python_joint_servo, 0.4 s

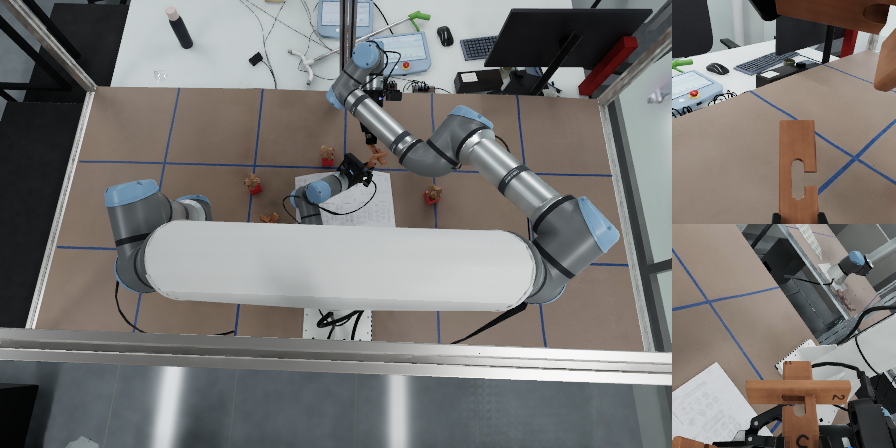R joints 55 4 20 -162 142 110, 544 -103 349, -83 -2 -56, -46 57 67, 27. L joints -23 -136 -79 -148 -76 -31, 514 -103 195, 58 -60 -55, -70 -71 3, 28. Camera -181 -4 1635, 30 1 -95, 3 -100 -1
right.servo_j([0.965, 0.066, 0.350, -2.831, 2.481, 1.924])
right.gripper.move(0.027)
left.servo_j([-0.410, -2.381, -1.380, -2.584, -1.326, -0.549])
left.gripper.move(0.028)

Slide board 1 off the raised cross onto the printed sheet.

right.gripper.move(0.000)
left.servo_j([-0.446, -2.226, -1.549, -2.102, -1.485, -1.002])
left.gripper.move(0.000)
